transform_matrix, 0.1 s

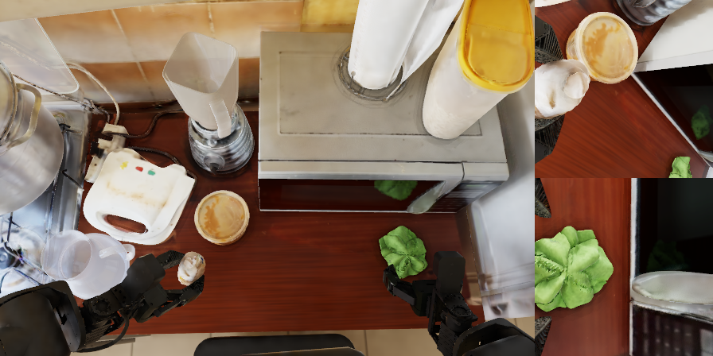R 303 -313 62, 62 0 -79, -1 -100 0, 95. L 291 173 150, 43 -54 -72, -79 -62 0, 47. Camera 164 22 1084, 33 -1 -94, -3 -100 0
right matrix: 0.786 -0.010 0.619 0.303 -0.011 -1.000 -0.003 -0.313 0.619 -0.004 -0.786 0.062; gripper: 0.095
left matrix: 0.450 -0.785 0.425 0.291 -0.568 -0.619 -0.543 0.173 0.689 0.003 -0.724 0.150; gripper: 0.047

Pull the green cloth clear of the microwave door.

right matrix: 0.786 -0.010 0.619 0.308 -0.011 -1.000 -0.003 -0.314 0.619 -0.004 -0.786 0.054; gripper: 0.094
left matrix: 0.464 -0.770 0.438 0.298 -0.552 -0.638 -0.536 0.167 0.693 0.007 -0.721 0.156; gripper: 0.004
